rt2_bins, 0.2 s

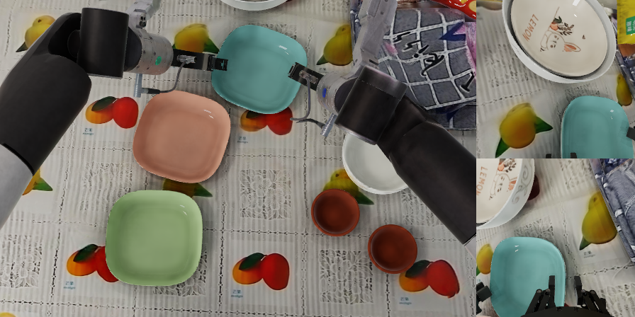R 582 -114 46, 51 21 -83, -28 -88 -39, 25. L 602 46 47, 31 -46 -83, -27 -88 39, 25. Camera 172 -17 981, 28 1 -96, 3 -100 0

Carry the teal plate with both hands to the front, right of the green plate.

0 131 129 123 128 128 128 159 129 125 123 128 128 128 162
